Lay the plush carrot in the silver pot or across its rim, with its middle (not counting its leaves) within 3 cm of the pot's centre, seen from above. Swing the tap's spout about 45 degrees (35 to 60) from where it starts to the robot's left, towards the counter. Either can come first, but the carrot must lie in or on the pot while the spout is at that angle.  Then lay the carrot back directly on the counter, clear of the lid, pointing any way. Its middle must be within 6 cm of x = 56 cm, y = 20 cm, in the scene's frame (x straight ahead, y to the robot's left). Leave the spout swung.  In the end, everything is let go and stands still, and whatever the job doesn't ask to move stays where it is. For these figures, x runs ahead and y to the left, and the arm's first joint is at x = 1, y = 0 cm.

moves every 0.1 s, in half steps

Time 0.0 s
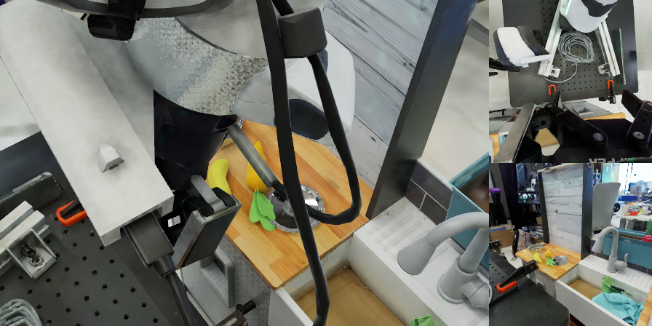C552 R475600316459591502445474580085e396498282

R508520520503494497475
R514540542506488492475
R522558562509482489478
R523570574512478489487
R523572577512476489500
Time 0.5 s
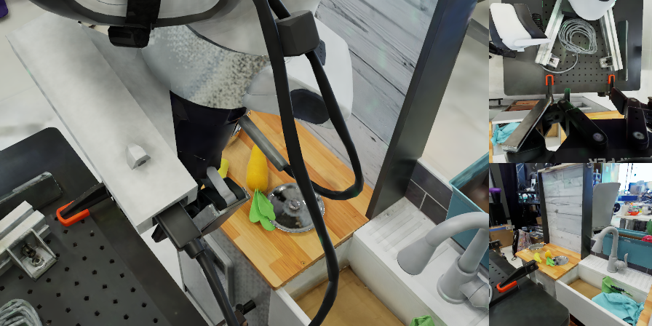C552 R478607323464593502438475575060e399497283

R524572576512476489500
R526570577513478488500
R526570577513478488500
R518552557510482490500
R518552557510482490500
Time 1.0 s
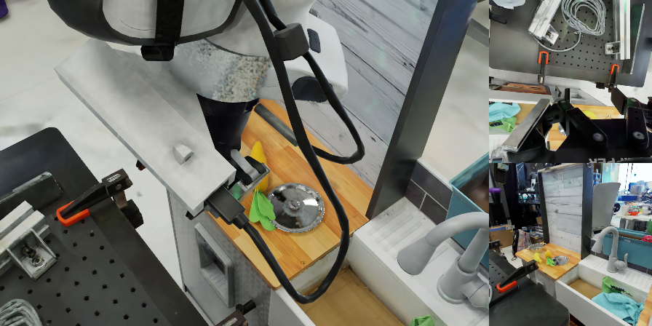C552 R482619335470595503428475565060e408496289

R522554562510482490500
R524562570513480488500
R518550557510484490500
R518554557509482492500
R520558563510480490500
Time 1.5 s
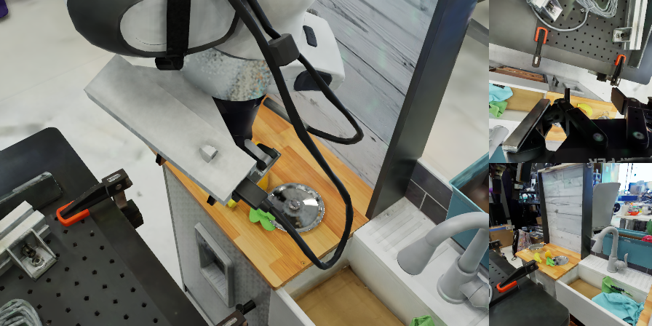C552 R486628345475597505420477556060e415496295

R526564572513478488500
R521550557510482490500
R522554559509482492500
R526554563510482490500
R533560573512480489500
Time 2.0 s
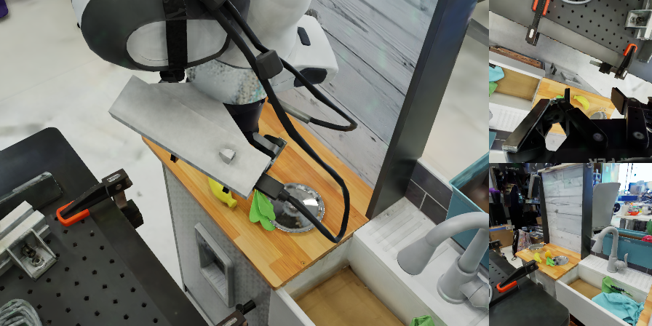C552 R489638355481598509414479546060e423497304

R528548559509484492500
R528554562507482490500
R532556566509480489500
R534564575512478486500
R529550560509482489500
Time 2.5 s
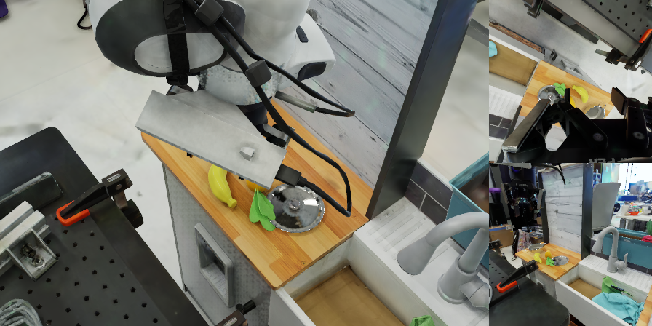C552 R492647366485598512408482535060e431500314

R528556562509482489500
R532558566510480488500
R534564575512478486500
R529552560509482489500
R530556559510480488500
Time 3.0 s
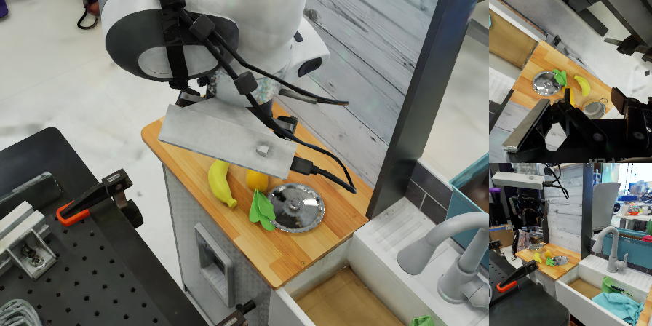C552 R495657376490598516404486524060e438506325

R533560562512476486500
R535560563513476485500
R536568568516470482500
R537574569519466479500
R532558552516472482500
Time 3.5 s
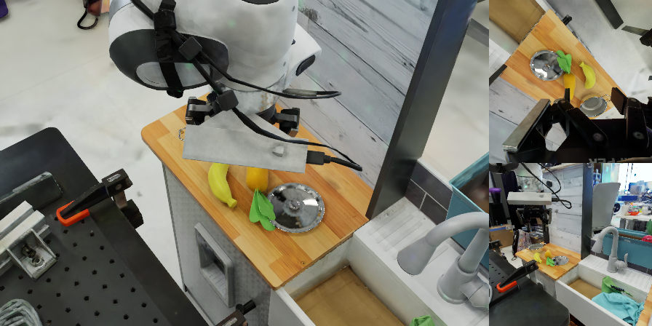C552 R498667387496597523400495506060e446514332

R532562552510482488500
R532566555507488490500
R533572565507492493500
R526558555506494495500
R526566552504498496500
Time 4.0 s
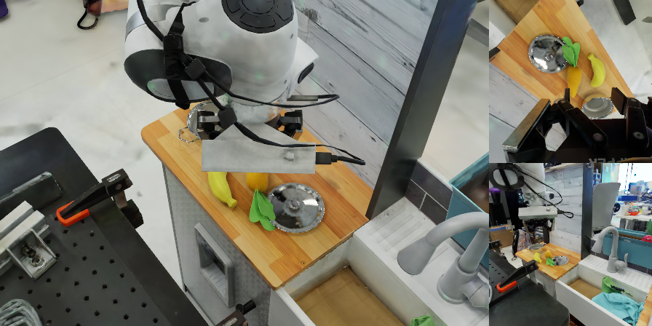C552 R501679395498597526400498499060e455524337

R525566548
R525566548
R522562545
R520546533
R517538527
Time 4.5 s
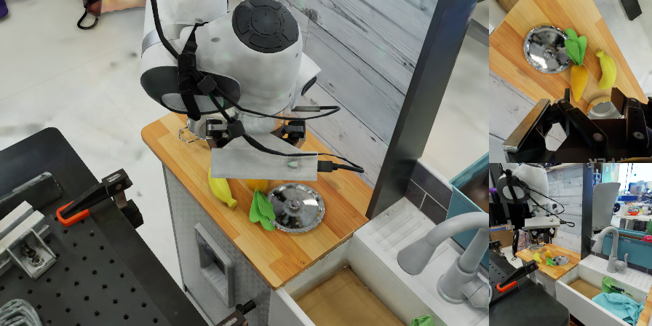C552 R503689401498596527400498500060e461534342

R515532525
R513528523
R512526522
R511524520
R509522519502496496500
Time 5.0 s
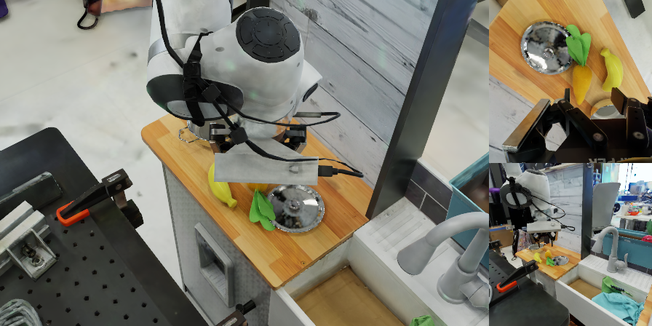C552 R504693403498596527400497500060e463538344

R508522517500496494500
R509522516500496494500
R509516513500496494500
R508510512
R510506510
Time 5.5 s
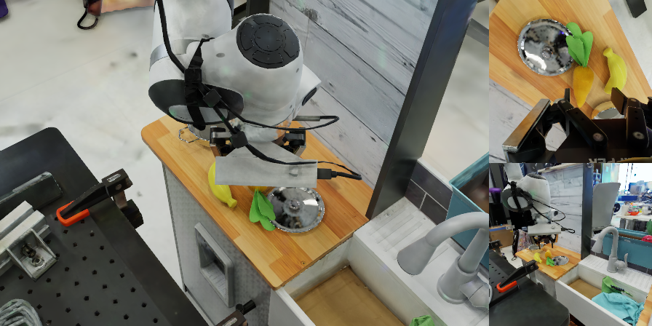C552 R504696404498596527400498500060e464541345

R508502509
R508500509
R507500507
R504502507
R503502506
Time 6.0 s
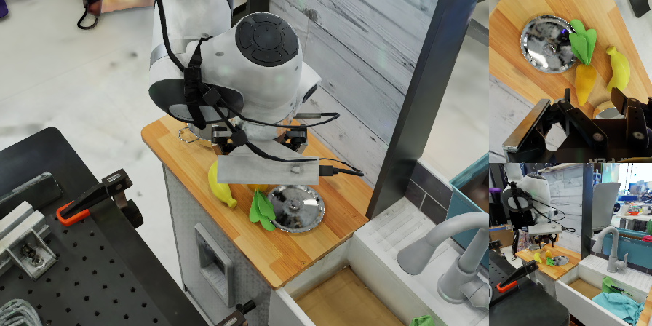C552 R505696405499596527400499499060e464541345

hold
hold
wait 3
R500520503500502500500
R501538507500504500500
R501538507
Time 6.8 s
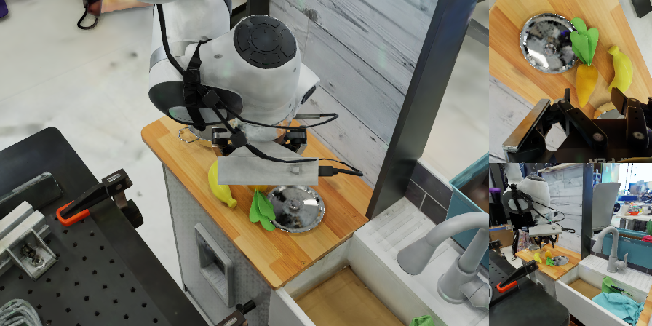C552 R505698405500596527400500498060e464543346

R500546511
R501544513501506501500
R500540514
R502536514
R501528513
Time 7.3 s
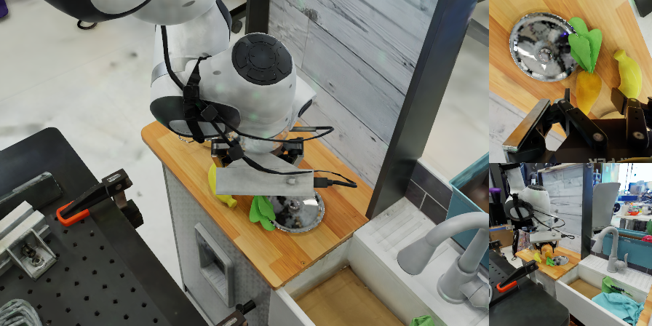C552 R505705406500596527400500500060e466550348

R502522511
R501520510
R501518510501506501500
R501520510
R500518508
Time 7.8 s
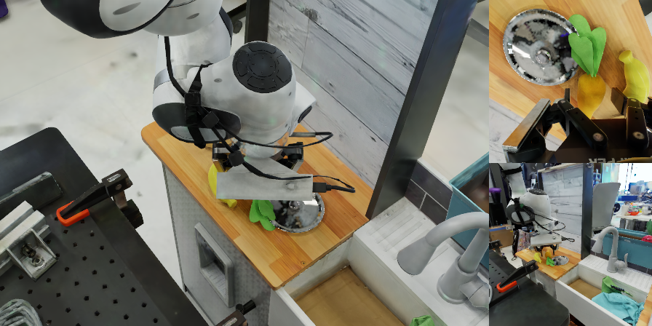C552 R505710408500596527400500501060e467554349

R500512508
R500506506
R500502506
R500500506
R498500504
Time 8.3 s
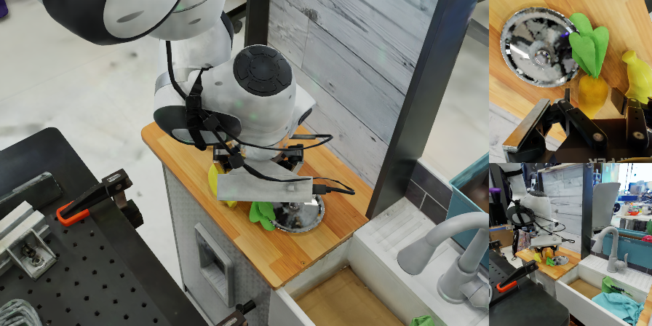C552 R505711408500596527400500501060e467555349

R498500504
hold
hold
hold
hold
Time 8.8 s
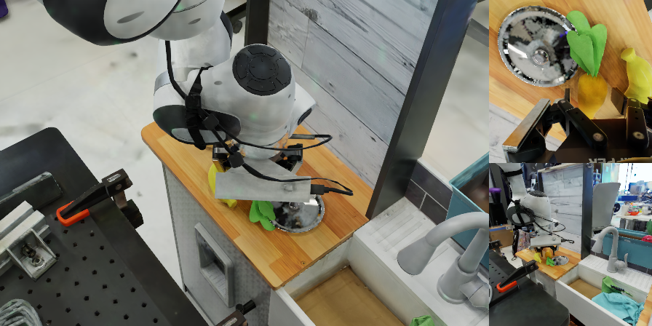C552 R505711409500596528400499503060e467555349

hold
R500500500500500500460
R500500500500500500460
R500500500500500500460
R500500500500500500460
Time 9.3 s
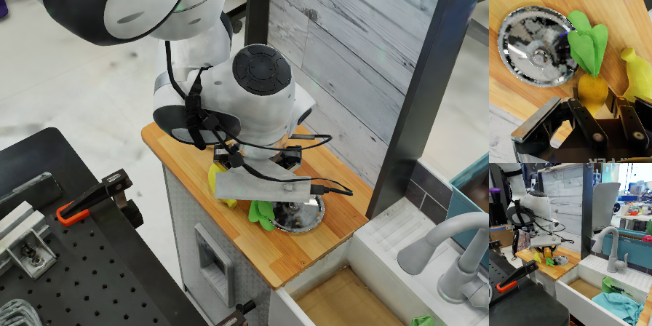C552 R505711409500596528400499503038e467555349

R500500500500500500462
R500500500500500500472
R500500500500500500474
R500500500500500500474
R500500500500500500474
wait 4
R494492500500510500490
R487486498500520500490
